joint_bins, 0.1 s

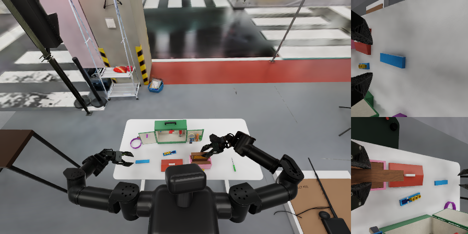R joints -72 -73 81 -118 -42 23 53, 377 -146 201, -4 67 -74, 100 5 -1, 24. L joints -69 82 -106 -77 -136 27 53, 372 388 84, 17 -68 -71, 98 20 5, 51. Camera -114 14 1263, 62 3 -79, 2 -100 -2

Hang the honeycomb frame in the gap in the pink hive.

129 128 128 128 129 126 127 0 142 125 146 136 123 130 136 140
